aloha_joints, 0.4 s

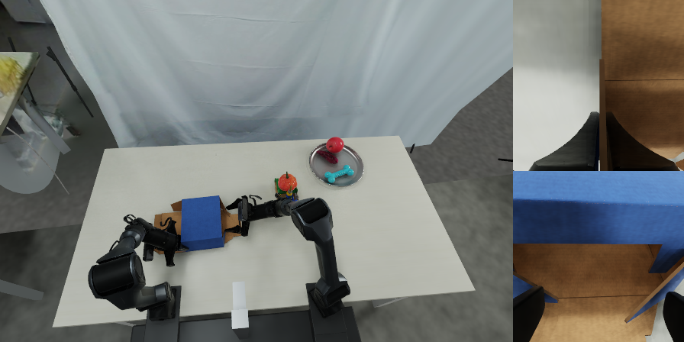R joints 0 124 -56 -78 -53 29, 297 59 45, 2 87 -49, 100 -1 2, 90. L joints 12 84 -28 -36 54 -55, 180 223 53, 3 -50 -87, 99 11 -3, 3. Camera -149 -11 1054, 56 -4 -83, -3 -100 3
[0.209, 1.460, -0.490, -0.635, 0.945, -0.953, 0.03, -0.006, 2.173, -0.978, -1.363, -0.925, 0.499, 0.90]

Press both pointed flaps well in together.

[0.209, 1.460, -0.490, -0.634, 0.945, -0.954, 0.00, 0.092, 2.204, -1.024, -1.312, -0.880, 0.535, 0.90]
